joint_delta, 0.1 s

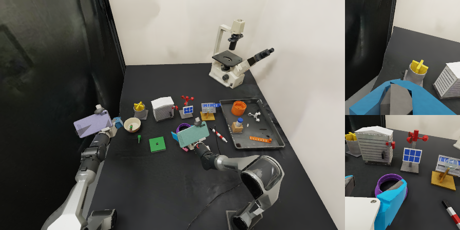R joints 35 96 -34 20 -38 123, 447 -55 74, 83 36 -42, 39 -92 0, 110. L joints 4 68 -48 -7 9 128, 430 300 226, 94 7 -32, 14 -97 21, 33. Camera -112 -6 858, 66 1 -75, 1 -100 -1

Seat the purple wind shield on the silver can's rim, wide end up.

R477474507519552483501 L540458459381644569501
